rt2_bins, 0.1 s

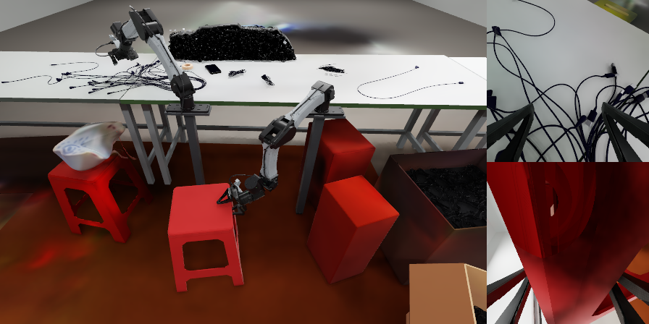R -319 122 -317, -23 89 -40, 12 -38 -92, 98. L 408 773 85, 47 53 -70, 75 -66 0, 98. Camera -1057 -5 598, 76 4 -65, 5 -100 -1

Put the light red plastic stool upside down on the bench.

0 129 128 128 129 128 128 11 128 128 128 128 128 128 0
